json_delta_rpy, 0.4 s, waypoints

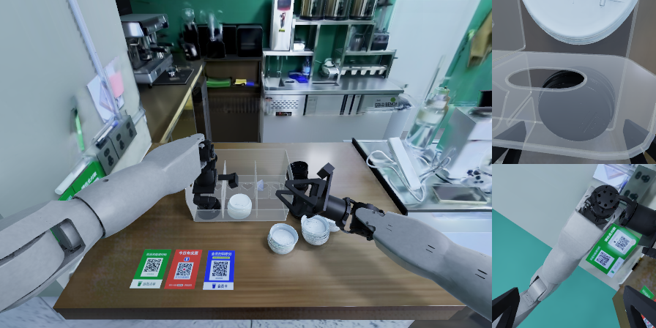R 604 -37 237, 22 93 30, 53 14 -84, 89. L 756 187 64, 12 0 -99, -99 -1 -12, 85. Base. Camera 155 60 635, 81 0 -58, 0 -100 0

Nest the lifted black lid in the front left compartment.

{"right": {"rotation": {"roll": 0.0, "pitch": 0.0, "yaw": -0.1}, "grip": 1.00}, "left": {"position": {"x": -4.7, "y": -2.0, "z": 19.8}, "rotation": {"roll": -0.1, "pitch": 0.8, "yaw": 0.0}}, "base": {"forward": -0.1, "left": 0.0, "turn_left": 0.0}}
